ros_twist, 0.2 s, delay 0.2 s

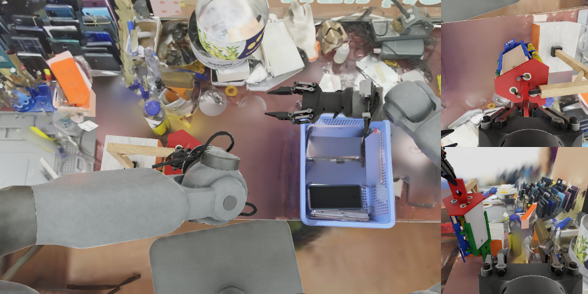R 503 -170 260, 28 88 -38, 95 -31 0, 53. L 396 36 350, 42 11 -90, 25 94 23, 10. Camera 177 11 1228, 24 -4 -97, -18 -98 0

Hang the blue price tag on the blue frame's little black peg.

right_twist: {linear: {x: 0.000, y: 0.000, z: 0.000}, angular: {x: 0.00, y: 0.00, z: 0.00}}
right_gripper: {position: 0.054}
left_twist: {linear: {x: 0.002, y: 0.009, z: 0.002}, angular: {x: -0.07, y: 0.04, z: -0.01}}
left_gripper: {position: 0.000}
